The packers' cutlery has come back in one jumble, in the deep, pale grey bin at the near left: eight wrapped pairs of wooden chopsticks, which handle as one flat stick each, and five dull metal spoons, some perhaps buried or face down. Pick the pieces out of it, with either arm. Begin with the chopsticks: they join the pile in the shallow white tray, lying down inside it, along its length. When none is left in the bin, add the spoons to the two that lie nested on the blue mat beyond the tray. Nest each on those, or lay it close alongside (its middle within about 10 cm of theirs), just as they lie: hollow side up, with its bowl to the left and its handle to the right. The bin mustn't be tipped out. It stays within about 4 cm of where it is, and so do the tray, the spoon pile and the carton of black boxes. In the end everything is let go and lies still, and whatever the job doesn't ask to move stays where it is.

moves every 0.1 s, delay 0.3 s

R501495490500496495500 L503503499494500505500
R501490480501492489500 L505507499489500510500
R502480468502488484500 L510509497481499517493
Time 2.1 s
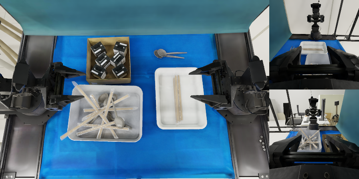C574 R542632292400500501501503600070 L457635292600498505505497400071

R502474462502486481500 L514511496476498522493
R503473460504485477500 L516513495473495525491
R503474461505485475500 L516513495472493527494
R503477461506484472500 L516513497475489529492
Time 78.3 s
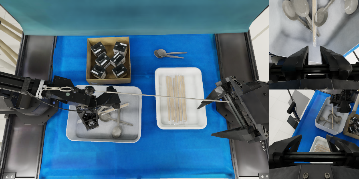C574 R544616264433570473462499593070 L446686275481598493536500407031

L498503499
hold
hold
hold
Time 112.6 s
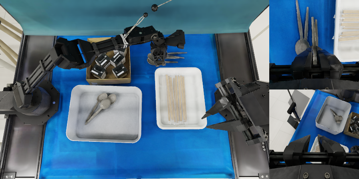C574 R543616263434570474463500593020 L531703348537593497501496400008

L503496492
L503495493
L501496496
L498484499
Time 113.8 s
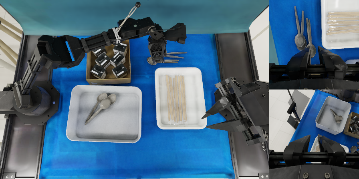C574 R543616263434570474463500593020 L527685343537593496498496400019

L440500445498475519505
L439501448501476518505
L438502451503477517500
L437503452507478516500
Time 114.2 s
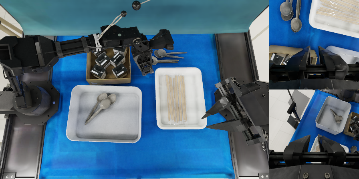C574 R543616263434570474463500593020 L505678324521598497530491405022

L438503452509480515500
L438507452513481513500
L438510453515482512500
L441519455511490508500
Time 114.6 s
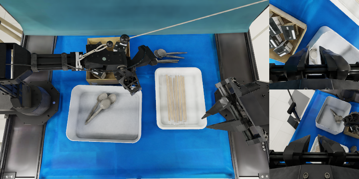C574 R543616263434570474463500593020 L484677305502600504559502419026

L444528458506499505500
L457529470503501503500
L468526480502501502500
L482518492502500502500
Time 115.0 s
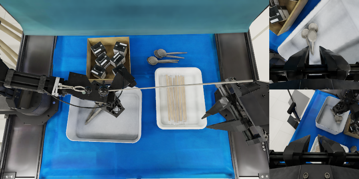C574 R543616263434570474463500593020 L464680286491598515572517433026

L490512500502500503500
L494508504502499503500
L496508504502500503500
L496507504502499503500
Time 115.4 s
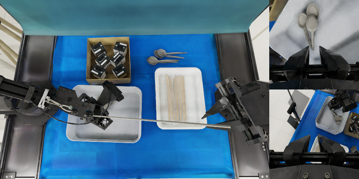C574 R543616263434570474463500593020 L456685278492598516571517432026

L496507504502500503500
L496507504502500503500
L497506503502500503500
L499503502
hold
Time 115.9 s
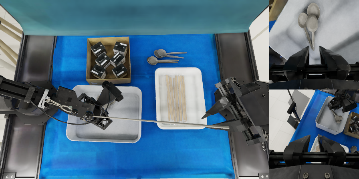C574 R543616263434570474463500593020 L455686278491598516571518432026

hold
hold
hold
L499512501
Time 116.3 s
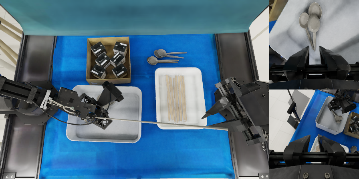C574 R543616263434570474463500593020 L454687279489598518571520432026

L497523504500500499500
L495533505
L496536505500500498500
L496532506
L497527506
L497523505
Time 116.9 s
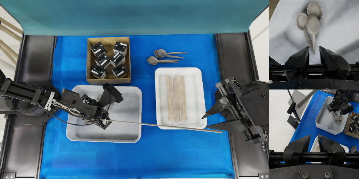C574 R543616263434570474463500593020 L453695280490598518570520432026

L497521505
L498514504
L498507503
L498502502500499500474
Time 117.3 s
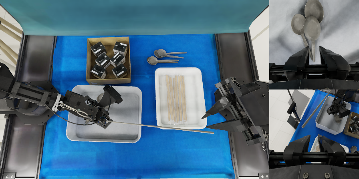C574 R543616263434570474463500593020 L453705281491598518571519432026

L498501501500500500474
L498501502500500500488
L498501501500500500495
L499501501500500500495
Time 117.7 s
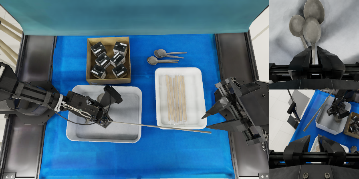C574 R543616263434570474463500593020 L453707281491598518571519432013

L500500501500500500495
hold
L498501501
L499490501
L499479501
R492503508495506508500 L500461501
R484506517490511517500 L503449500
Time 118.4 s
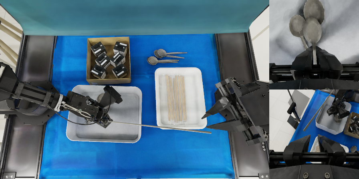C574 R543616263434570474463500593020 L452707281491598518571519432007

R474511528483518527505 L505433499
R468515536480521533505 L507422499
R464517540480521534506 L515420504493500494495
R465517540481519533500 L525421509486500489495
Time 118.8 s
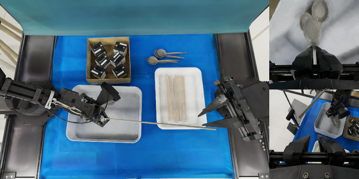C574 R541617264427562473467502594020 L450698282489598519570521432007

R466518541483517531505 L540429518479504479495
R466521540484515528500 L551436523476508471495
R467520541485512527505 L557439526479511465495
R468521541486510527500 L561439527483512461495
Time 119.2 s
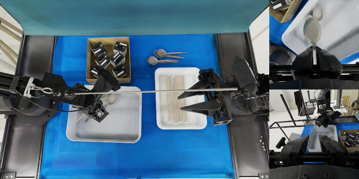C574 R528623278402516485488520597028 L456670284496600509570509429007

R469520540488508529505 L561439526490514460495
R471520539489506530500 L562437527494514459495
R477515533492504528500 L560438526500513459495
R482508527495503527500 L559440527503512460495
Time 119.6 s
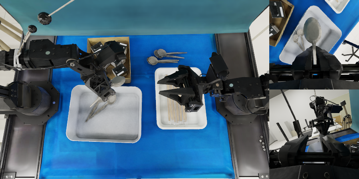C574 R515630291402480499492537593033 L474653293533593484553467422007

R491502516498502517500 L548449522504508468495
R497499508499501508500 L538458516503505475495
R501497504 L522471509502503485495
R502496503 L512479503501501491495
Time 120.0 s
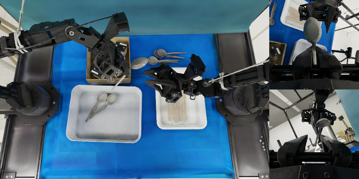C574 R506637300413452507483543589035 L494635303566571475520451415007

R502496503 L506486501501500495495
R502495503 L505486500501501495495
R501497502 L505487500501501496495
R501496502 L505487500501501496495
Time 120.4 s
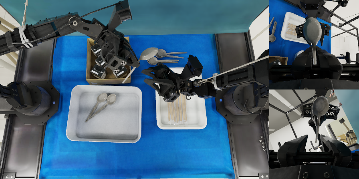C574 R505638301415448507481543589035 L500630306575562475511451413007

R501496501 L503489500500500497495
R501497500 L501495500
R501498500 L501497499
L501497500
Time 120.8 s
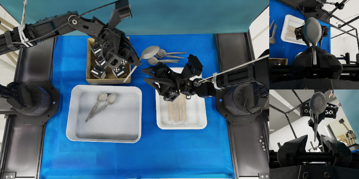C574 R505638302415448508482543589035 L501628306576560475509451413007

hold
hold
hold
hold
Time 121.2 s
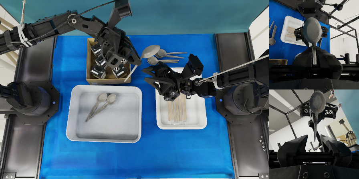C574 R505637302415447508482543589035 L502627306577559475509451413007

hold
R493495501
R486492502
R479487503
R476486504
R477487504
R479489504
